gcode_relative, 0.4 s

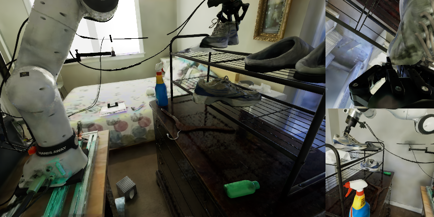R 803 169 438, 43 16 -89, -61 78 -15, 19. Camera 266 -548 440, 20 88 -43, 97 -25 -6

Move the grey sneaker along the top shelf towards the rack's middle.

G91 G1 X-27.9 Y-0.5 Z3.2 A0.0 B0.2 C20.0 S0.1
